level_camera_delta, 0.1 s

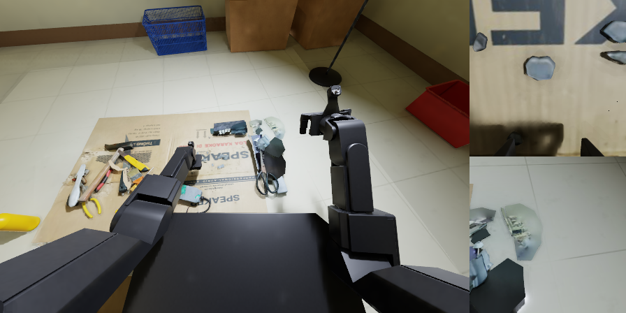R 292 388 382, 8 56 82, 99 -14 0, 99. L -206 708 340, 1 100 7, 100 -2 9, 39. Base. Camera 743, 0 86 50, 100 0 0

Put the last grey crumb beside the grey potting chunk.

R500500500500500500500 L498508495499500500501 B500500500
